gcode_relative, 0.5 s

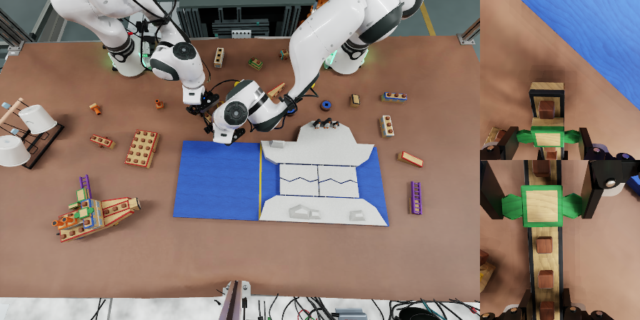R 273 -153 21, 2 2 -100, 66 -75 0, 32. L 343 -94 44, -37 -29 -88, 65 -76 -3, 63. Camera 826 30 936, -33 -2 -94, 0 100 -2

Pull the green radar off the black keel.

T1 G91 G1 X-0.2 Y0.0 Z-18.9 A0.0 B0.0 C0.0 S0.0
T2 G91 G1 X-0.1 Y-0.2 Z-4.3 A0.0 B0.0 C0.0 S23.4
